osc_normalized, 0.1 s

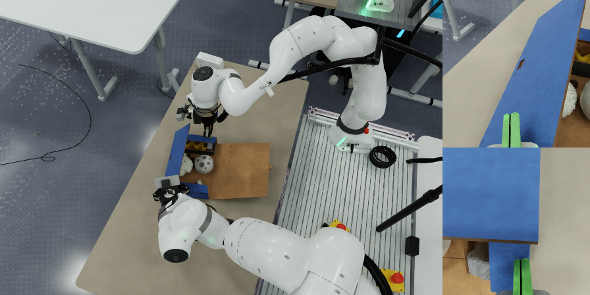R 581 -82 74, -2 6 -100, 22 -97 -7, 0. L 635 185 133, 47 -76 -45, -85 -53 0, 0. Camera 305 570 1169, 16 -48 -86, -95 -32 0

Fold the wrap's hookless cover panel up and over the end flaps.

[0.000, 0.000, 0.000, 0.000, 0.000, 0.000, 1.00, -0.059, -0.014, -0.050, 0.000, 0.000, 0.000, 0.99]
